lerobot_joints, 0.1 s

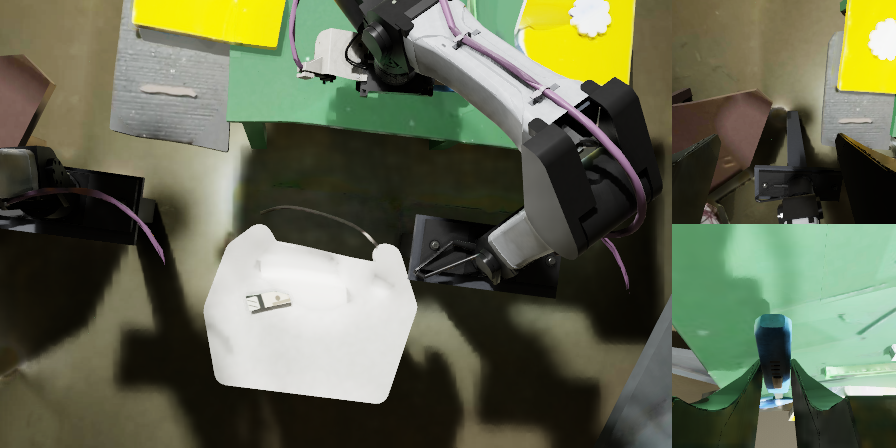R joints 44 103 65 -56 8 -50, 229 -165 554, 4 -16 -99, 100 6 3, 21. L joints 12 85 111 -87 4 9, 276 361 833, 50 3 -86, 4 -100 -1, 87. Camera -1 2 1374, 2 -9 -100, 13 -99 9
{"right_j1.pos": 43.6, "right_j2.pos": 102.6, "right_j3.pos": 64.6, "right_j4.pos": -56.5, "right_j5.pos": 8.3, "right_j6.pos": -49.5, "right_grip.pos": 24, "left_j1.pos": 12.2, "left_j2.pos": 85.0, "left_j3.pos": 111.3, "left_j4.pos": -86.5, "left_j5.pos": 4.4, "left_j6.pos": 8.9, "left_grip.pos": 100}

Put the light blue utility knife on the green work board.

{"right_j1.pos": 43.2, "right_j2.pos": 105.1, "right_j3.pos": 62.2, "right_j4.pos": -54.5, "right_j5.pos": 7.8, "right_j6.pos": -48.9, "right_grip.pos": 0, "left_j1.pos": 12.2, "left_j2.pos": 85.0, "left_j3.pos": 111.3, "left_j4.pos": -86.5, "left_j5.pos": 4.4, "left_j6.pos": 8.9, "left_grip.pos": 100}
